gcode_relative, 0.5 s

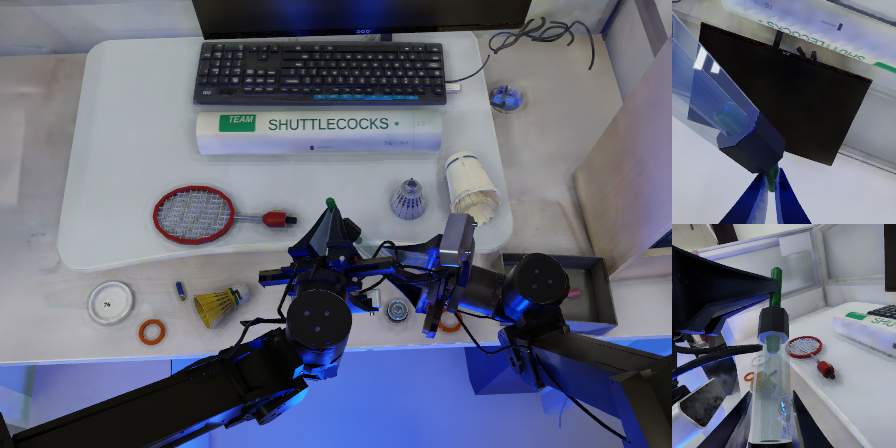R 303 -70 191, 36 93 3, 90 -34 -26, 26. L 338 -3 256, 98 -16 -13, 10 92 -39, 9. Camera 14 5 909, 43 -2 -90, -5 -100 -1

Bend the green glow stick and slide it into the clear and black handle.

T1 G91 G1 X0.3 Y-0.1 Z-0.1 A0.0 B0.0 C0.0 S0.0
T2 G91 G1 X0.4 Y3.2 Z-1.4 A-7.9 B2.6 C2.7 S0.0
